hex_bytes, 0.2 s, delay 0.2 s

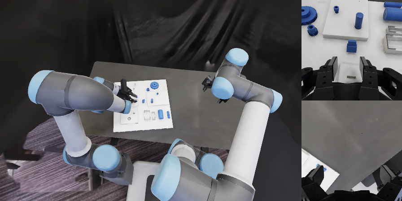R 326 774 459, -2 100 0, 67 1 -74, 85. L -95 1017 580, 69 72 8, 15 -3 -99, 35. Camera 1080, 1 87 48, 100 -1 0

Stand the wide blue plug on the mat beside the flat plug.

8008008008008008000048118118127E380B842951
